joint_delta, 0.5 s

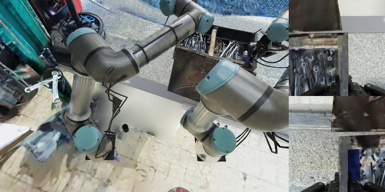R joints 46 -96 101 -95 -90 -25, 414 -520 296, 1 0 -100, 32 95 0, 15. L joints 39 -61 59 -88 -89 -30, 546 -142 292, 1 0 -100, 35 94 0, 15. Camera -169 49 977, 46 1 -89, 1 -100 0

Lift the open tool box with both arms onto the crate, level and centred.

R499498502492500499533 L500495506491500496533
